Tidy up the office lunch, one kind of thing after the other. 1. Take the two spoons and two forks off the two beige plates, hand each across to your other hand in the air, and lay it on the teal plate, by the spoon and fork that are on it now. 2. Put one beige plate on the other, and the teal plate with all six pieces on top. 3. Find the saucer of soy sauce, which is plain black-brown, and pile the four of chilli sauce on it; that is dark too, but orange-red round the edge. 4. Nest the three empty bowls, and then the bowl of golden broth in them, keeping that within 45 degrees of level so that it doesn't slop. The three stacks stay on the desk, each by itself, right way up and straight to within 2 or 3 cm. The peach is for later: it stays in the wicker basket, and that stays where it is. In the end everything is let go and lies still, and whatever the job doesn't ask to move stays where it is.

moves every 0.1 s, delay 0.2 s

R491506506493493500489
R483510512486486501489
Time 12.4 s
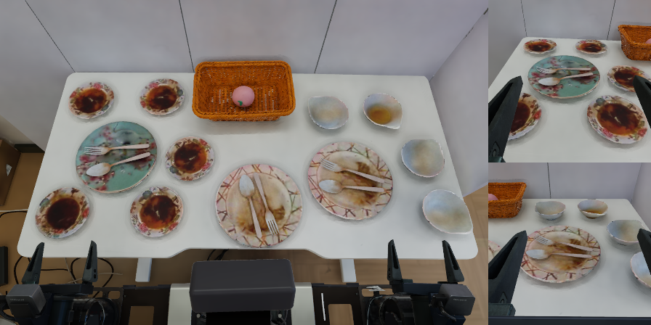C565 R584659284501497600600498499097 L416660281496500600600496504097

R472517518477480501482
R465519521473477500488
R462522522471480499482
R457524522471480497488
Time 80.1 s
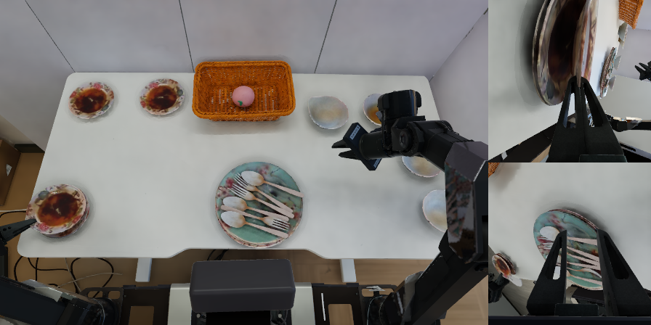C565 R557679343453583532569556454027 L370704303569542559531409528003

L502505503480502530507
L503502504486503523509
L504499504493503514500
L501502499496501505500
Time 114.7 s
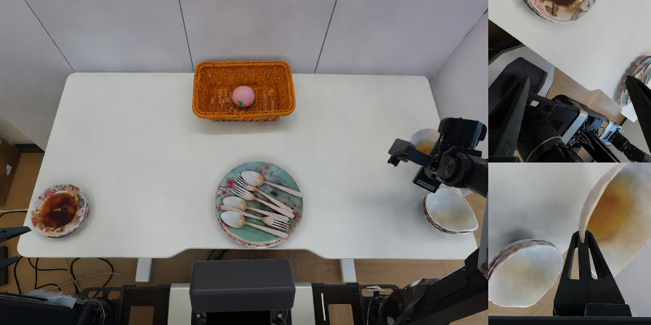C565 R614684333527585545541447574002 L382679284539579548550438561084

R517501445
R516503449502504499499
R512508459501504499499
R509511466501504499499
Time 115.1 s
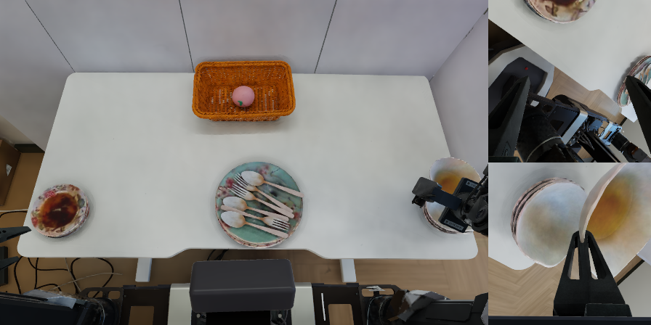C565 R620683315524584548538446575002 L382679284539579548550438561084

R505515481500503500499
R501519491
R499513497
R498508497
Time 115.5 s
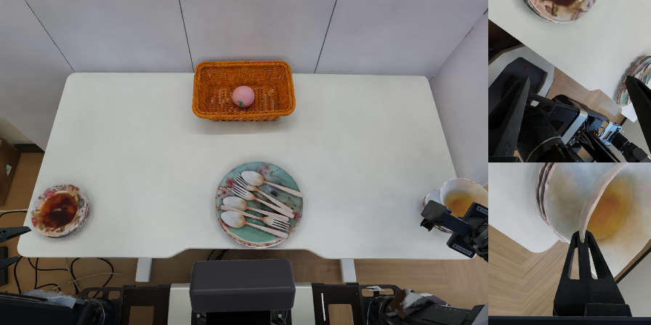C565 R625687302528583549540444573002 L382679284539579548550438561084

R500503498
hold
hold
hold
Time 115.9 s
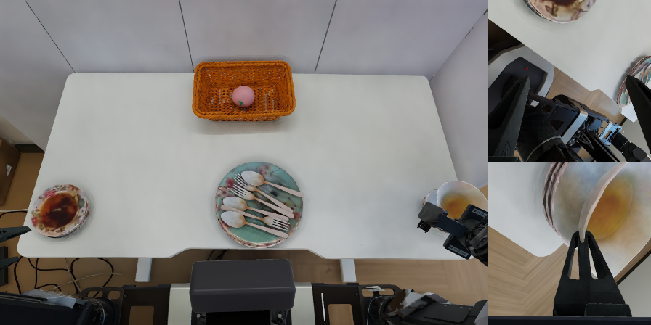C565 R625690302527584548541445573002 L382679284539579548550438561084

hold
hold
hold
R500503500
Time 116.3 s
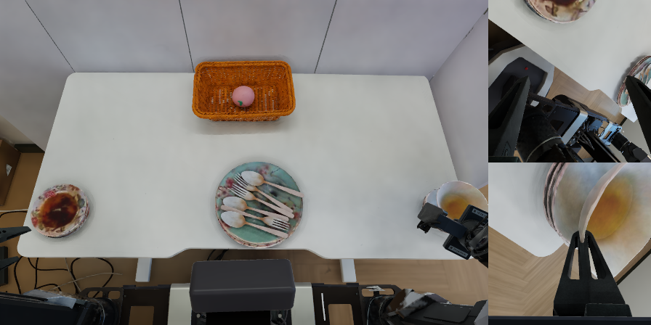C565 R625690302527584548540445573002 L382679284539579548550438561084

R500507499
R499516499
R499524499
R498524499499501501509
R498519498
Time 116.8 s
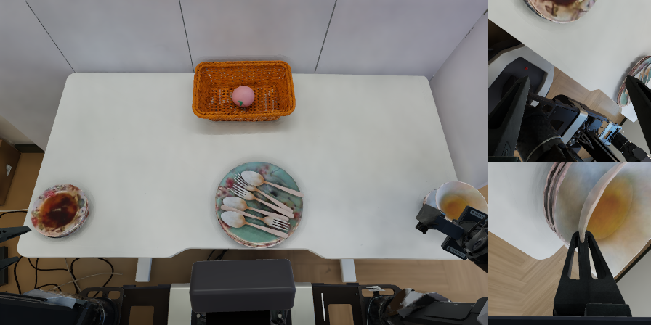C565 R625693302528582549540443572002 L382679284539579548550438561084

R500508500500500501514
R502501503500500501511
R502496501500500500506
R500493499
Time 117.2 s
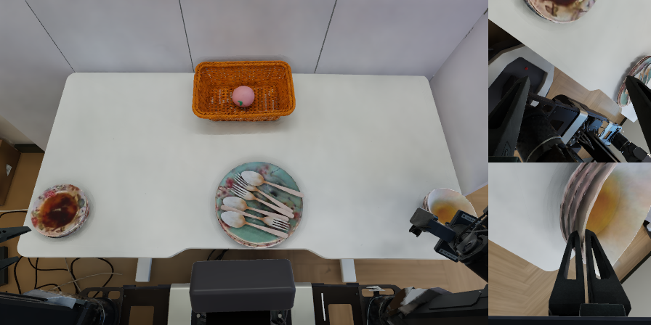C565 R625699302527583548541445573010 L382679284539579548550438561084

R498488495
R497483494
R496475492
R496470491
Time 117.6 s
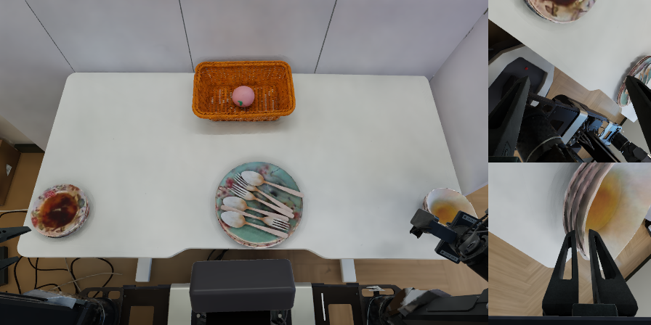C565 R624698301526584547541446573013 L382679284539579548550438561084

R495467485501500499540
R494468478501500499540
R494472475502501498540
R495475476502503498539
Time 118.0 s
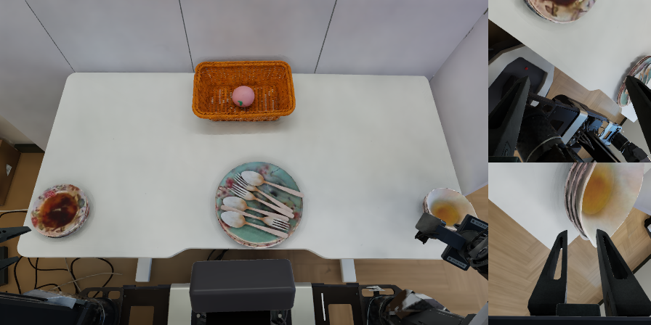C565 R621687295525585547540447574035 L382679284539579548550438561084

R498485485501503499527
R501492495500501499512
R502497500
hold
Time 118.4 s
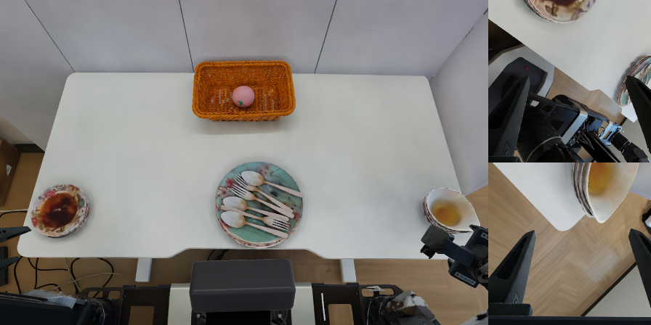C565 R619680287527583548541444572083 L382679284539579548550438561084

hold
hold
hold
hold
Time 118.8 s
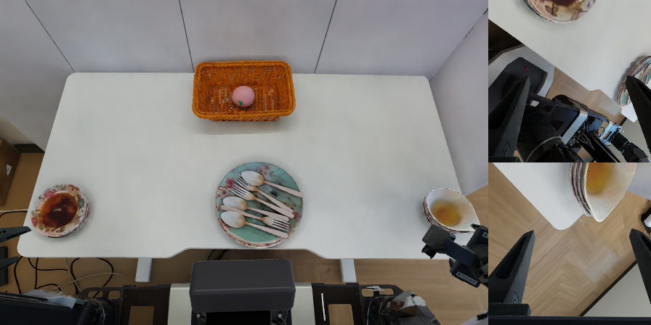C565 R619680287527583548540444573083 L382679284539579548550438561084

hold
hold
hold
hold
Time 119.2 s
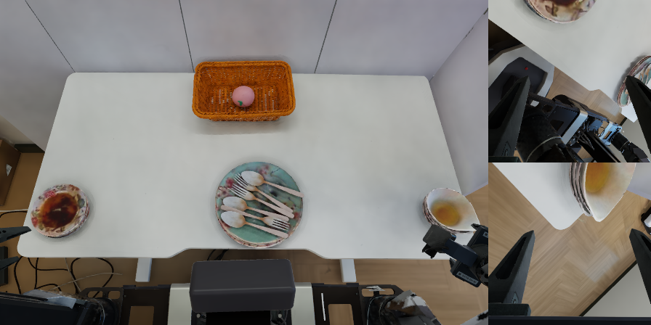C565 R619679288527583548540444573083 L382679284539579548550438561084

hold
hold
hold
hold
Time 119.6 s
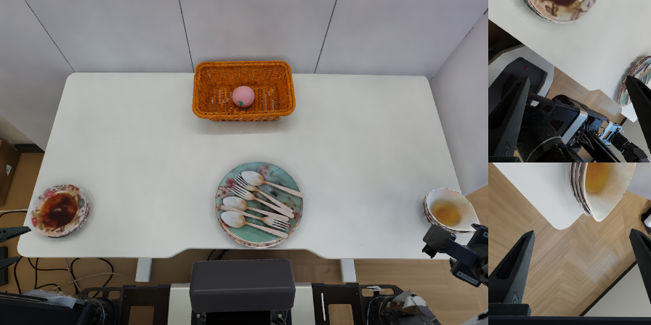C565 R619679288527583548540444573083 L382679284539579548550438561084

hold
hold
hold
hold
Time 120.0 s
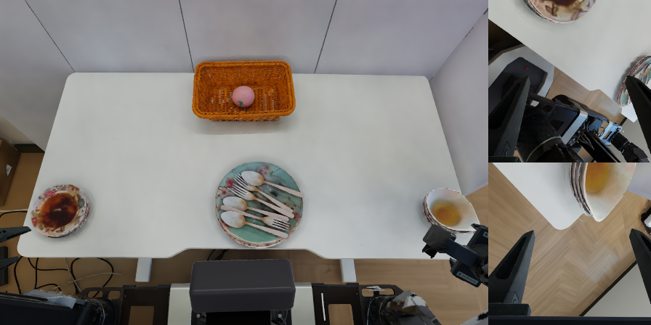C565 R619679288527583548540444573083 L382679284539579548550438561084

done
